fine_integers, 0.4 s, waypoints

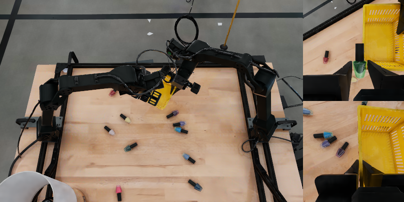R 169 -80 107, -41 39 -82, 47 86 17, 2. L 144 58 165, 38 -9 -92, -45 -89 -10, 26. Camera -294 1 1034, 41 1 -91, 0 -100 -1
16888,-7970,10693,-5793,-25292,-4094,221,14377,5816,16487,-29793,7482,-6283,2601

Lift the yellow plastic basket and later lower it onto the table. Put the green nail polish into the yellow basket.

15118,-2736,11253,-6098,-24985,-4252,0,14363,5802,16502,-29791,7489,-6290,0
